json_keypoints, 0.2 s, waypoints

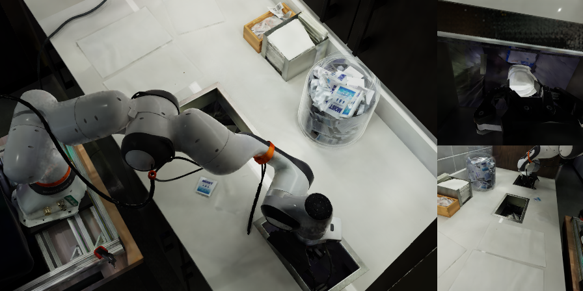R 533 -511 -93, 1 0 -100, -19 98 0, 65. Camera 68 -825 1484, 24 41 -88, 86 -50 0
{"arm": {"points": [532.3, -511.6, 26.6, 540.9, -553.3, -93.4, 525.1, -469.3, -93.3]}}

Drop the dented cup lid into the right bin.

{"arm": {"points": [532.4, -511.5, 26.6, 542.7, -562.1, -93.5, 523.6, -460.2, -93.3]}}
